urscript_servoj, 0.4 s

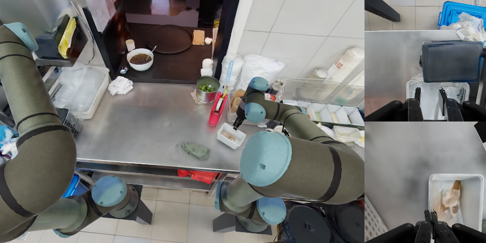R joints 80 -91 124 -117 -88 -68, 411 -236 103, -10 6 -99, -85 52 12, 3. L joints 129 -97 87 -88 -97 39, 300 682 405, 17 0 -99, 0 100 0, 30. Camera -141 31 957, 55 3 -84, 9 -100 2
servoj([1.3920, -1.5896, 2.1624, -2.0487, -1.5325, -1.1858]) # right
rq_move(246) # right
servoj([2.2485, -1.6924, 1.5188, -1.5320, -1.6919, 0.6887]) # left
rq_move(168) # left

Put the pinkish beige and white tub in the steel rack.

servoj([1.2308, -1.7239, 2.0696, -1.8278, -1.5277, -1.1627]) # right
rq_move(255) # right
rq_move(167) # left
